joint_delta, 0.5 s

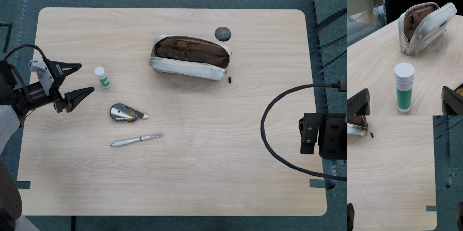R joints -14 78 99 -83 -5 -12, 279 -283 314, 47 -2 -88, -1 -100 2, 98. L joints 20 118 67 -5 72 52, 447 219 102, 49 -84 -26, -86 -51 3, 70. Camera 143 2 867, 26 -1 -96, 0 -100 2

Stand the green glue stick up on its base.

L502497500498505507501
